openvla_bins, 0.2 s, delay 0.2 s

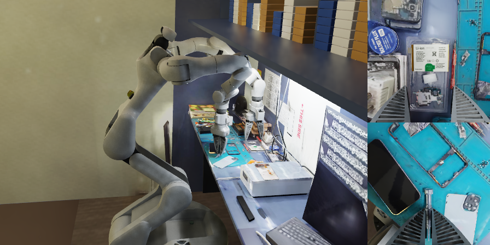R 205 170 1985, 0 94 34, 78 21 -59, 8. L 422 94 2128, -1 94 35, -99 5 -15, 84. Base. Camera 867, 0 -94 -34

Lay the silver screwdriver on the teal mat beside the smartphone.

128 129 128 128 128 128 0 128 128 128 128 128 128 179 128 128 128
